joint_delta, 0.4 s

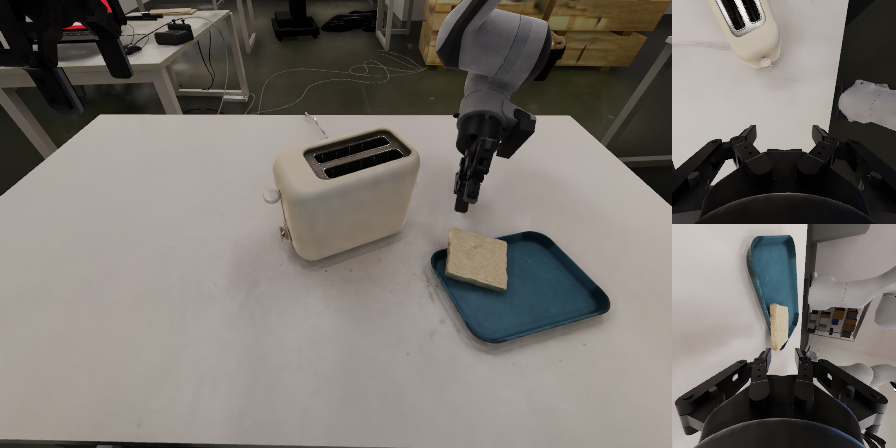R joints -2 50 -2 -87 15 75 48, 437 -209 74, -86 28 -43, -44 3 90, 38. L joints 1 -39 0 -154 1 113 44, 327 255 310, -3 2 -100, -100 -2 3, 85. Camera 22 14 429, 70 2 -71, 2 -100 -1

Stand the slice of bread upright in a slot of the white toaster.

R508494504432503564490499
